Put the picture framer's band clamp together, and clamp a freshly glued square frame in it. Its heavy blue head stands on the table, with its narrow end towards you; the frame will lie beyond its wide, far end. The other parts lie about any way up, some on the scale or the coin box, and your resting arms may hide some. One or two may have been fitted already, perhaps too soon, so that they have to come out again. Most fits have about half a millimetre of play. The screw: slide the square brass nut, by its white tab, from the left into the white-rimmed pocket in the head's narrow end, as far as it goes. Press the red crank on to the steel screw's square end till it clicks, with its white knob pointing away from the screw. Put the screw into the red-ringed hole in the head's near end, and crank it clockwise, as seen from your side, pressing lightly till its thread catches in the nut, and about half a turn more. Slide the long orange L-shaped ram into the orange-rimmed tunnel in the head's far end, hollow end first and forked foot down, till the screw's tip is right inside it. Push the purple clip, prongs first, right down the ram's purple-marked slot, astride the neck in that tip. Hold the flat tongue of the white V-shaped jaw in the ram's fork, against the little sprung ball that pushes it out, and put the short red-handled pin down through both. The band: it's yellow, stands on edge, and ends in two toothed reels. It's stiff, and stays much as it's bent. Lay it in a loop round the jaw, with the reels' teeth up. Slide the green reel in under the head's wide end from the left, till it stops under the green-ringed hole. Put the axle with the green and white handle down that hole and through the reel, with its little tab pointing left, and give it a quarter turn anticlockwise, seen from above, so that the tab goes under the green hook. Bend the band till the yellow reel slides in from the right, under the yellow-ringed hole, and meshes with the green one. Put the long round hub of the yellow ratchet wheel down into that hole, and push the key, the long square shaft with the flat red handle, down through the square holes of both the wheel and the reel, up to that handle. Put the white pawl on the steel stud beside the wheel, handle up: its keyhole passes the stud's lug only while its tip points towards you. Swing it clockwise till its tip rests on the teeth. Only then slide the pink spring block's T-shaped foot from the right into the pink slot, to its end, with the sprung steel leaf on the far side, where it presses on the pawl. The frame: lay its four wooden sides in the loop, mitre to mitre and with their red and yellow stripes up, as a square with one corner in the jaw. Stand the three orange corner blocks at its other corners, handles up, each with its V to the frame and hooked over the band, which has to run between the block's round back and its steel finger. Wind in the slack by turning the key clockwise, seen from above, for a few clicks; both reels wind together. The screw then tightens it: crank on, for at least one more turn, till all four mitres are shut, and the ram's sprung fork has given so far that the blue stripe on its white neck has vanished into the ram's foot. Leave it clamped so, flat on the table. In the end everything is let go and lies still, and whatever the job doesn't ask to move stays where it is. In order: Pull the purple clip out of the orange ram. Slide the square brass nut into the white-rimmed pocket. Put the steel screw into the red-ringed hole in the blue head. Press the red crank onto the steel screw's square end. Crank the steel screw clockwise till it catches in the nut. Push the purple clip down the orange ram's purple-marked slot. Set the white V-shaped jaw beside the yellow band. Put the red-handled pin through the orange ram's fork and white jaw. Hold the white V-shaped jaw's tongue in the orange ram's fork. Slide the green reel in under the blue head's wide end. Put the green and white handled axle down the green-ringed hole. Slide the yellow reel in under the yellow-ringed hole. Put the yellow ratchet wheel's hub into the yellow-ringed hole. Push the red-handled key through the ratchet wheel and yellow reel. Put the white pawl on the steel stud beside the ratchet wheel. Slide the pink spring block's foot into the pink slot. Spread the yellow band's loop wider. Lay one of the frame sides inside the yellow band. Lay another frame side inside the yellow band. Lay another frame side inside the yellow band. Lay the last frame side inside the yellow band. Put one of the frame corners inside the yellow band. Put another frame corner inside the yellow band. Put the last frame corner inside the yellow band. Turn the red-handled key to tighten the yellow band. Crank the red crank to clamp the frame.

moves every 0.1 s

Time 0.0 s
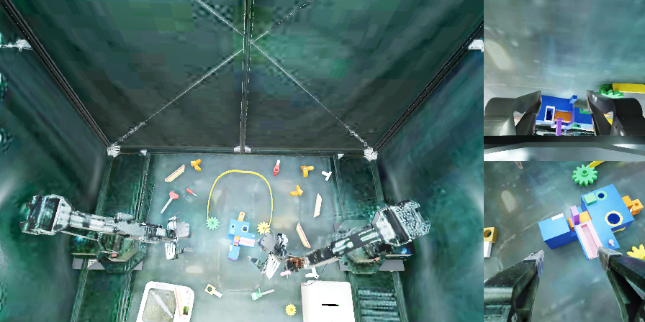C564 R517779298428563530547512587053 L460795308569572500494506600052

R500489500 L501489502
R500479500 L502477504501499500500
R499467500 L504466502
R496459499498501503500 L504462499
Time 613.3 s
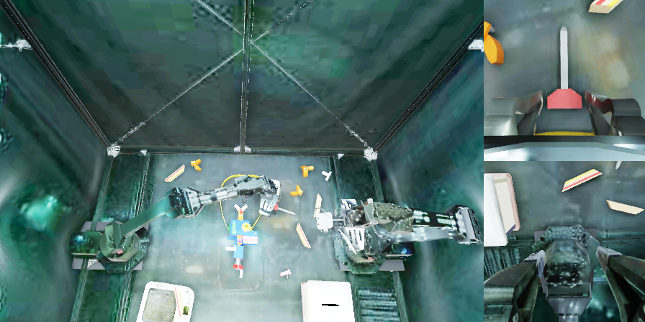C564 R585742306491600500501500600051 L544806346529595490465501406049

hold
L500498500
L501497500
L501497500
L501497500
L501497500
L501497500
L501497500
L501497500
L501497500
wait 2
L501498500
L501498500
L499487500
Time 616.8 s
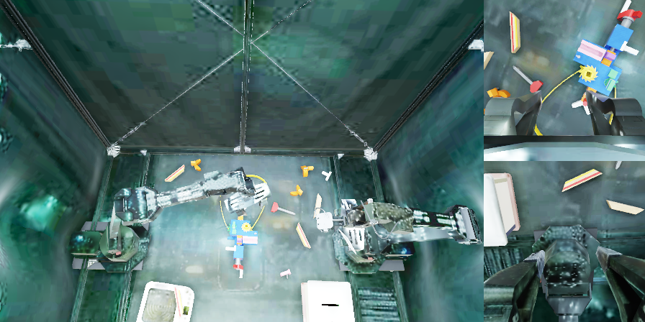C564 R584742306492600500501500600051 L516756327522597492407518467051

R473502509500505494500 L472485484504517502500
R476500508500504496500 L478488487503514501500
R473502510500504497500 L479490488503513501500
R469504512501504496500 L477491488504514501500
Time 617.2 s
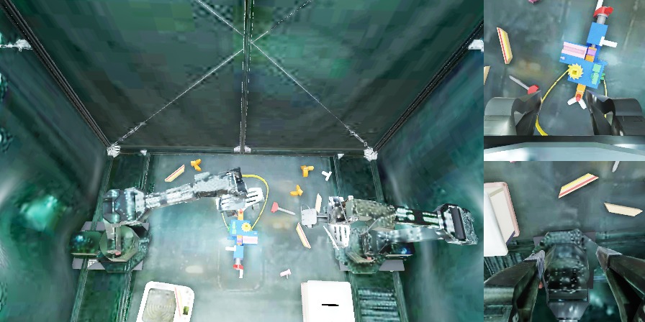C564 R576744309500600500507500600051 L508751323521597492403520484051

R466505514501505495500 L476490487504514501500
R466508516500505495500 L475491487504515501500
R466510517500505495500 L473491487504516502500
R468510517500505496500 L474492489503515502500
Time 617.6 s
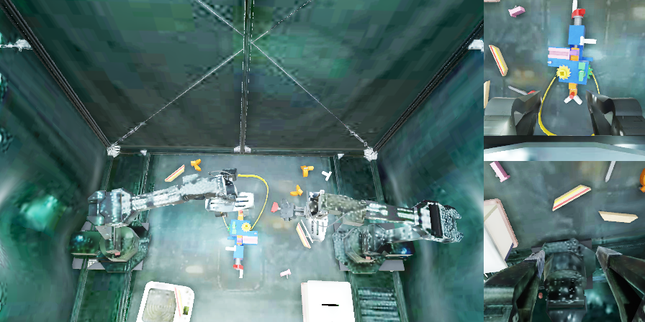C564 R564749314509600499513500599051 L500745320520598493402520503051

R469512518500504496500 L473494489503515502500
R469514520500505497500 L472495488504515502500
R472514519500504497500 L474496489504515502500
R474516520499504497500 L474497489504515502500
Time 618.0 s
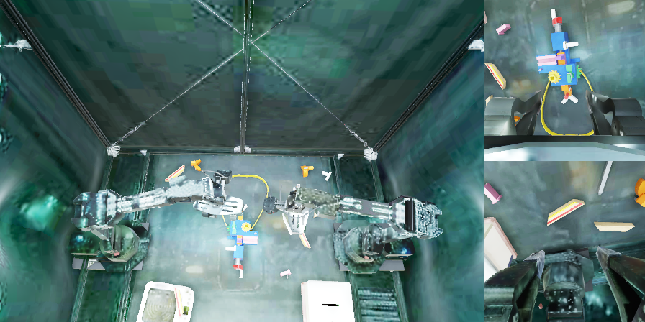C564 R554756321516599497519500598051 L491741317519598494404520521051

R475518521499504496500 L473498490503516502500
R476518521500505497500 L473498491503515503500
R478519521500504497500 L473499491503515503500
R479520521499504497500 L472501491504515503500
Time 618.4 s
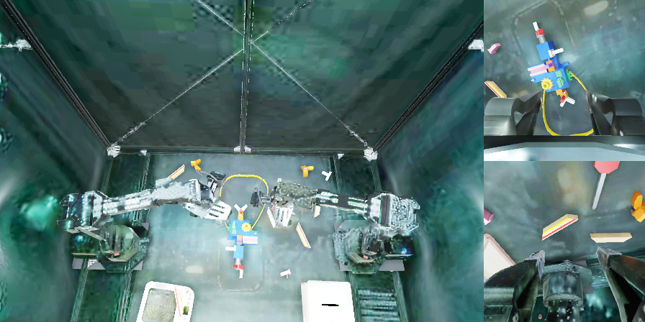C564 R548764327523597495523500597051 L483738315517598494409518536051

R481520521499504498500 L474501491503515502500
R482520522500504498500 L473502492503515503500
R483522522500504498500 L472503493504515503500
R485521521500504498500 L473504493504515503500
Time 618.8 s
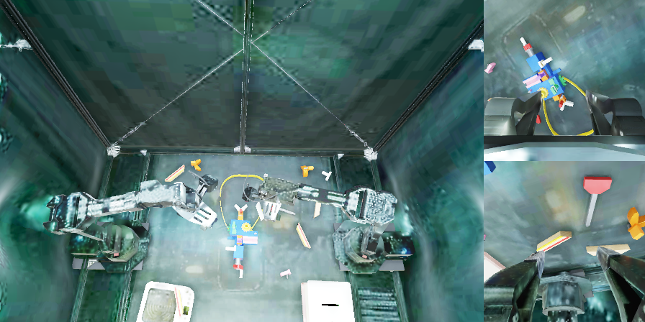C564 R542776335530595491529500596051 L472735312517599495418516555051

R487522522499504498500 L473505493503516503500
R488524522499503498500 L472505493503516503500
R489522520499503499500 L474506494503514504500
R491521519500503499500 L471507494504517504500
